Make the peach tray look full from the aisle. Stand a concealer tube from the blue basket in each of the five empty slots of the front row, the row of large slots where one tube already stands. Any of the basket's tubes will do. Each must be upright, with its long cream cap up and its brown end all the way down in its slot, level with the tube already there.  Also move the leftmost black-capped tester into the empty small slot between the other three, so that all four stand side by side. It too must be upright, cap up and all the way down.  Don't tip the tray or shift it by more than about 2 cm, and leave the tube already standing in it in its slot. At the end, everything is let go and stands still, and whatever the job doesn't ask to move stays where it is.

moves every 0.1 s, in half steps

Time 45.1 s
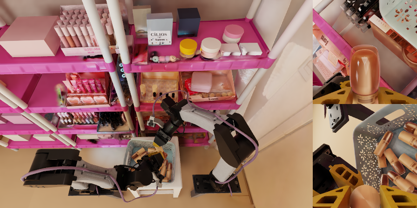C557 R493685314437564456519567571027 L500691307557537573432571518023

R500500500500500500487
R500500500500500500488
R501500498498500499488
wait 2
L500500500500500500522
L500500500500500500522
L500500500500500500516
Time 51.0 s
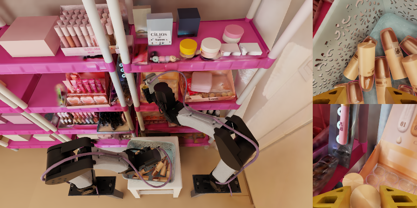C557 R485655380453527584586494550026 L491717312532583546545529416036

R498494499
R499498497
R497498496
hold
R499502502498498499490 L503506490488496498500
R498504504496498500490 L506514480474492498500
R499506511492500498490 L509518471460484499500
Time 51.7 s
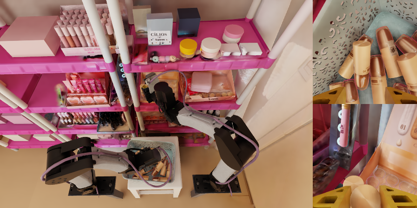C557 R484654380452526584586494551026 L491718310532585541546524415036

R502514514488500498490 L513520466451478499500
R502524517484500496490 L513518462444474500500
R502538517482500495490 L505520455440472503500
R502544514481500493490 L502518454438470506500
R501542512483500493490 L503514454440470507500
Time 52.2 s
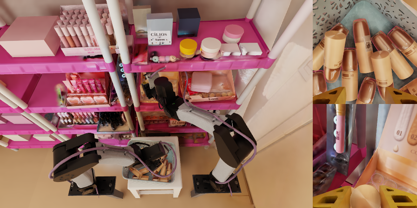C557 R484652384452528583586497550026 L495720305530594518559496420036

R502536505486498493490 L515514463451474504500
R502532501489500494490 L524518472460476499500
R501530498489500494490 L517538475472484501500
R501528498491500495490 L512552477480490503500
R500532500489500494490 L509558482487494502500
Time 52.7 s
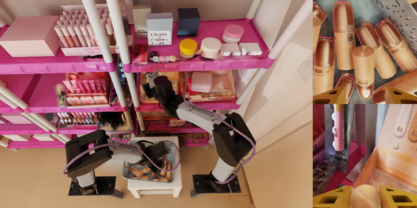C557 R484654385452530583586498550026 L497726300527596503568483429036

R500532500489498494490 L509556487492496503500
R501534503488498496490 L508548489
R503532504488500496490 L506546489
R502528505488500496490 L504542488496500503500
R500524504490500497490 L501540489
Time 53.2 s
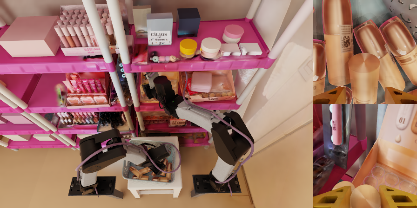C557 R484656385452534581586499551026 L498735300527596501570482431036

R501520503492500498490 L498536487497502505495
R502520501493500496490 L498530487497502505495
R503520499493500496490 L497522489497502505500
R503518499495500497490 L493520492496500507500
R502518501495500497514 L490518493496500507500
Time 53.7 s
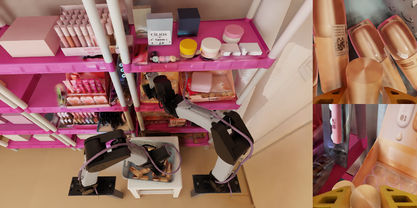C557 R484657386452535581586500551027 L499737299528596501569480430031

R502516501495500497512 L489516492496500507500
R500514500496500498509 L489516492498500508500
R501510498 L489516492498500508500
R501506498 L490516493498500508500
R501504498 L490514493496500507500
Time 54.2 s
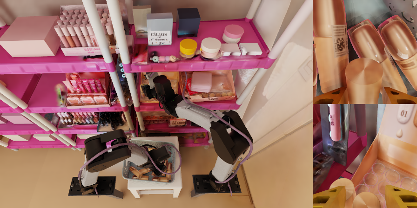C557 R484658386452536580586500551037 L499737299527596501569481430031

R500496500502500501500 L490514493496500507482
R499488502505500503500 L489514492497500505482
R500484500507500504500 L490514493497500505487
R500480500509500505500 L490514493497500505487
R500476500511500506500 L488496494495502504487
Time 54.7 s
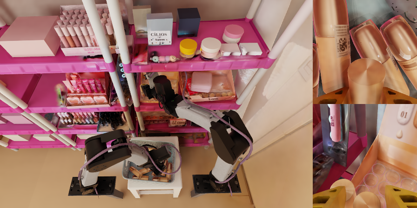C557 R484658386452536580586500551037 L499737299527596501570482431026

R500474500512502506500 L485480494495502504490
R505474487512500506500 L490444502495502488490
R508478475511500506500 L497410505496504473490
R522484448509498505500 L502380514495506453490
R533474427509496505500 L509368525497508440490
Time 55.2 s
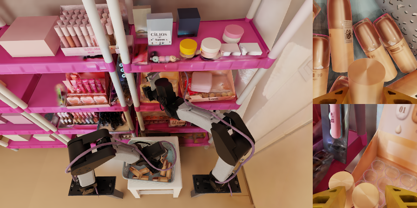C557 R487659383452534581586501551037 L496727300538593499567472432026

R540464406508490502500 L516362538504510432490
R536466392504482500500 L522358548509514426490
R526476385497468496508 L525346556518518422490
R522492380491456491508 L522338561525522421490
R517506371484444487505 L511332557538524423490
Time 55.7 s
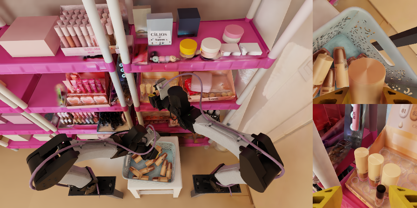C557 R494652364441533574578502562044 L496702313572570504551451429026

R518516361481436485500 L501328550546526425490
R524522350477432488500 L483330536555528429490
R524522337473428491500 L474332529561528435490
R525520330473428495500 L462340516566526442490
R527516327475432500500 L454350506570524448490
